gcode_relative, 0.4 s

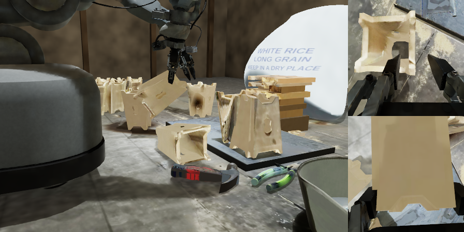R 329 105 201, -4 22 -97, 47 86 18, 79. L 571 411 191, 26 -33 -91, -87 -49 -7, 41. Camera -80 -835 298, 40 89 -21, 91 -41 0

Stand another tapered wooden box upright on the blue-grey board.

T1 G91 G1 X45.7 Y-8.2 Z-4.6 A-7.2 B-13.5 C6.6 S38.4
T2 G91 G1 X0.0 Y0.0 Z0.0 A0.0 B0.0 C0.0 S41.7
